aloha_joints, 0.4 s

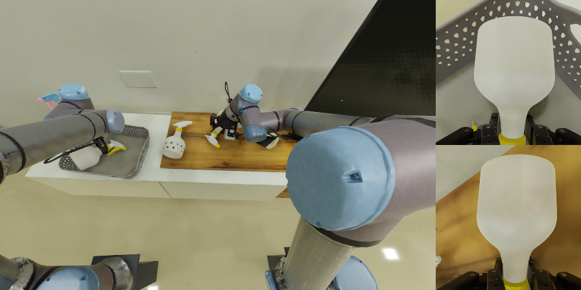R joints 99 -65 108 -146 -69 -140, 577 -28 490, 14 38 -91, -43 -80 -41, 31. L joints 88 -71 111 -121 -81 45, 506 505 466, -14 16 -98, 74 68 0, 35. Camera 75 1 1177, 53 -4 -85, -4 -100 2
[1.532, -1.236, 1.930, -2.110, -1.409, 0.789, 0.40, 1.723, -1.131, 1.878, -2.540, -1.210, -2.449, 0.35]

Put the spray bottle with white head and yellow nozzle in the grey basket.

[1.521, -1.277, 1.888, -2.025, -1.411, 0.778, 0.48, 1.721, -1.287, 1.852, -2.370, -1.225, -2.437, 0.12]
